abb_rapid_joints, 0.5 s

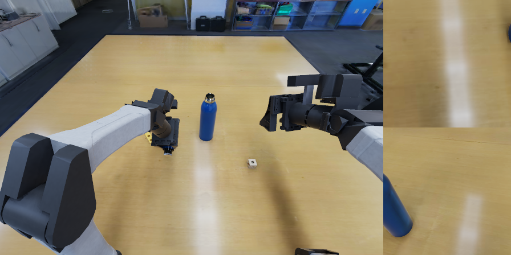R joints -3 73 67 -27 -16 -5, 371 -224 233, 81 24 -53, 24 -97 -8, 74. L joints -18 100 77 -39 -2 -13, 372 126 100, 46 -11 -88, -9 -99 8, 40. Camera -14 43 617, 69 -1 -73, -1 -100 1
T_ROB_R: MoveAbsJ [-2.5,73.3,66.9,-26.8,-16.2,-5.4], vmax, fine, tool0;
T_ROB_R: g_MoveTo 73.8;
T_ROB_L: MoveAbsJ [-17.8,99.8,76.9,-38.9,-2.0,-13.3], vmax, fine, tool0;
T_ROB_L: g_MoveTo 40.3;

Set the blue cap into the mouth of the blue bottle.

T_ROB_R: MoveAbsJ [-4.4,79.5,62.3,-14.9,-33.4,-11.2], vmax, fine, tool0;
T_ROB_L: MoveAbsJ [-20.3,87.1,71.0,-21.3,0.7,-8.9], vmax, fine, tool0;
T_ROB_L: g_MoveTo 0.0;
